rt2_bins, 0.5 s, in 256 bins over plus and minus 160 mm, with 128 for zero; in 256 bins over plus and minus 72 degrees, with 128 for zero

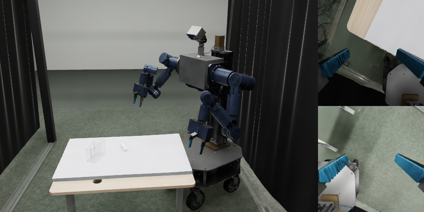R 373 -424 129, 28 0 -96, 3 -100 0, 92. L 454 426 120, 24 0 -97, 0 -100 0, 91. Base. Camera 1422 1533 918, -51 -79 -34, -84 54 0

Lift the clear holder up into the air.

0 128 128 128 128 128 128 1 128 128 128 128 128 128 2 135 122 131
